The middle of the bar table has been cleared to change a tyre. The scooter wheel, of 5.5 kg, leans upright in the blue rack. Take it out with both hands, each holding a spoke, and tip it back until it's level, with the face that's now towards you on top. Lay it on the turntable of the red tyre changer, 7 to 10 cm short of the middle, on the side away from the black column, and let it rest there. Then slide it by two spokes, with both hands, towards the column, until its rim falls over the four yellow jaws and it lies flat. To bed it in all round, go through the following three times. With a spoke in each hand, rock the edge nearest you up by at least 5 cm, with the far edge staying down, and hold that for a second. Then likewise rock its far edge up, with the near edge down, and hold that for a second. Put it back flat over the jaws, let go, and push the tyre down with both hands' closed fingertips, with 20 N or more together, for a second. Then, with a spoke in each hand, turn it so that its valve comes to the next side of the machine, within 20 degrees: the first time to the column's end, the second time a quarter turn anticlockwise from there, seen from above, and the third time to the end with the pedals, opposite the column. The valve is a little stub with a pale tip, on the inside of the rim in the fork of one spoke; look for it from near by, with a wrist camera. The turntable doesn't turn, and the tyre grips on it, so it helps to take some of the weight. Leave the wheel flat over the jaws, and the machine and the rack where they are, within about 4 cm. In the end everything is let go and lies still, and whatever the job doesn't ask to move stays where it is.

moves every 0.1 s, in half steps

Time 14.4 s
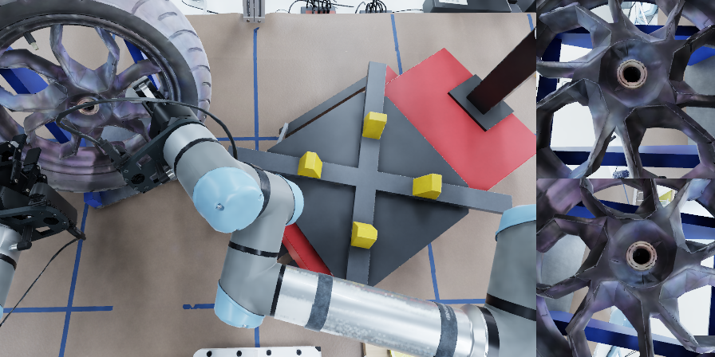C570 R451629336446537576473407526032 L401636313484533593516594470032

R479510533 L493514540
R483506527 L495510532
R485506525 L495508530
R485506525 L495508528
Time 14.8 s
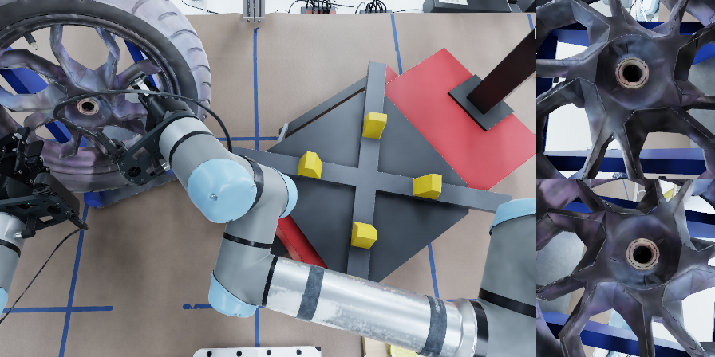C570 R448631339446537576472407525032 L400637317484533593516594470032

R485506523 L495508526
R485506523 L495508524
R487504520 L495506524
R487504520 L495506522
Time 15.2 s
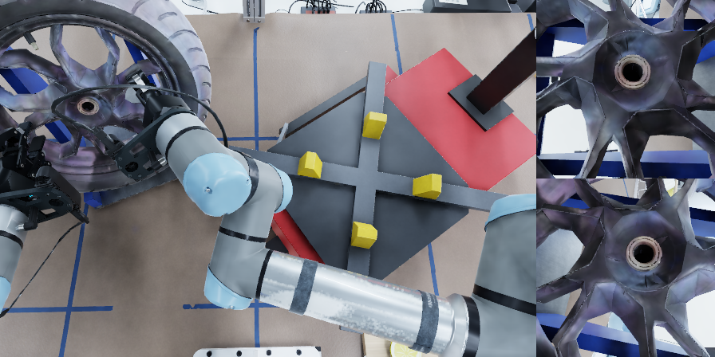C570 R446632342446537576472407525032 L400638320484533593516594470032

R489504518 L495506520
R489502518 L497506518
R491502516 L497504518
R491502516 L497504516
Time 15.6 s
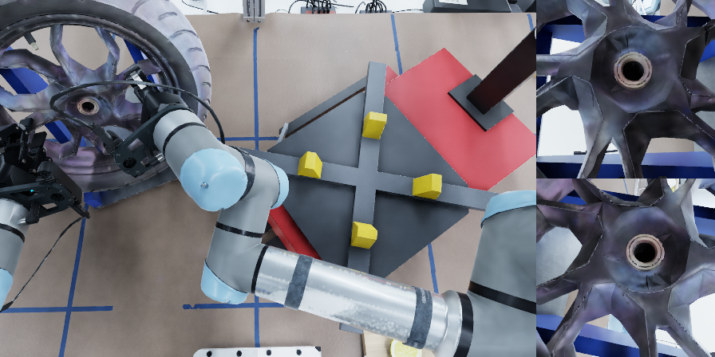C570 R445633344446537576472407525032 L399639323484533593516594470032

R493502514 L497504516
R492500512 L497504514
R492500512 L498502512
R494500510 L498502510
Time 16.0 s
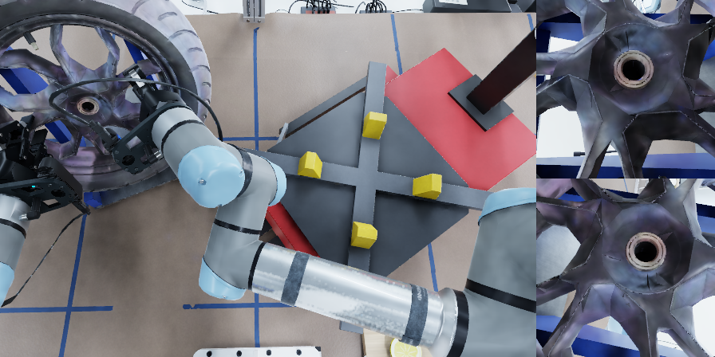C570 R444634345446537576472407525032 L399640324484533593516594470032

R494500510 L498502510
R494498510 L498502508
R494498508 L498502508
R494498508 L498502508
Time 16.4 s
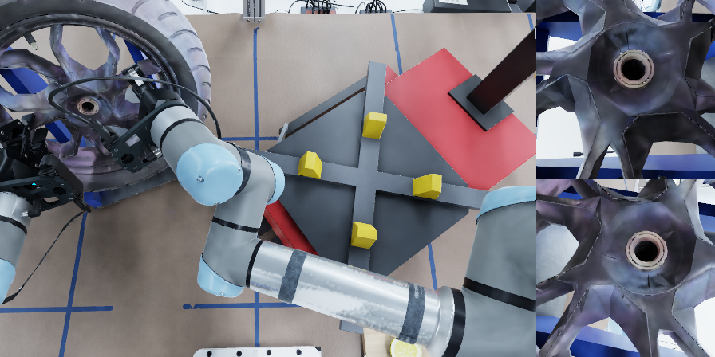C570 R444634346446537576472407525032 L399640325484533593516594470032

R494498508 L498500508
R496498510 L498500508
R496498510 L498500508
R496498510 L498502510
